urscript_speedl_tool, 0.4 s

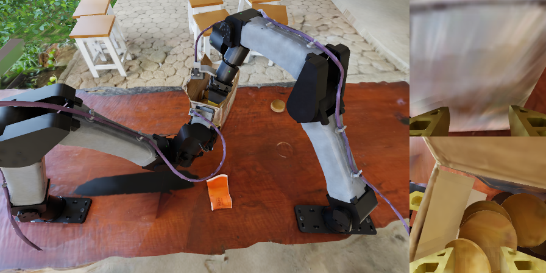R 11 433 430, -45 85 -26, 5 32 95, 31. L 1 486 371, 37 32 87, 92 1 -40, 43. Camera 552, -2 84 55, 100 2 0

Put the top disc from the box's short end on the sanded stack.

speedl(in_tool([-0.003, -0.012, 0.007, 0.00, -0.06, 0.02]), a=5) # right
rq_move(184) # right
speedl(in_tool([-0.002, 0.000, -0.001, 0.00, -0.01, 0.02]), a=5) # left
rq_move(136) # left
